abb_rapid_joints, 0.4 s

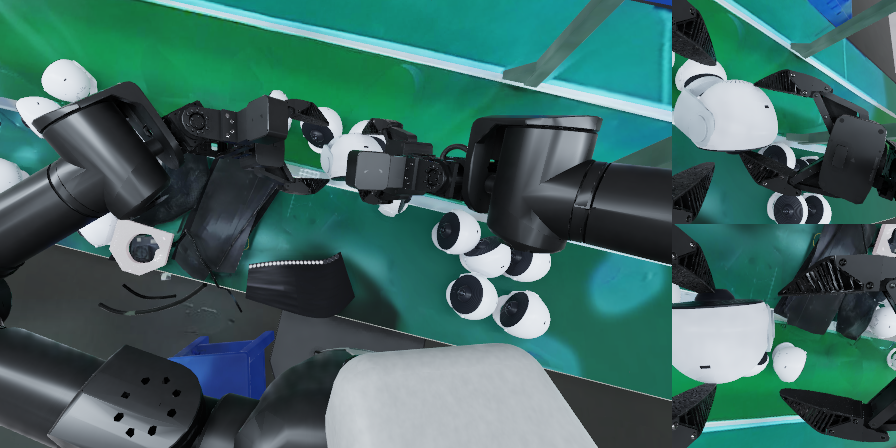R joints -138 -16 131 -118 -89 17 2, 424 103 331, 30 54 -79, 90 11 42, 85. L joints -55 85 -45 -134 58 37 -37, 410 154 364, 30 -70 -65, -95 -23 -19, 92. Camera 192 87 932, 16 5 -99, 23 -97 -1
T_ROB_R: MoveAbsJ [-138.2,-15.8,131.2,-118.1,-89.2,16.8,1.6], vmax, fine, tool0;
T_ROB_R: g_MoveTo 85.3;
T_ROB_L: MoveAbsJ [-55.0,85.3,-45.5,-133.7,58.2,36.8,-36.7], vmax, fine, tool0;
T_ROB_L: g_MoveTo 92.4;

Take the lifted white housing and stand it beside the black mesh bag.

T_ROB_R: MoveAbsJ [-138.9,-14.5,124.5,-116.4,-92.4,22.3,2.8], vmax, fine, tool0;
T_ROB_R: g_MoveTo 74.6;
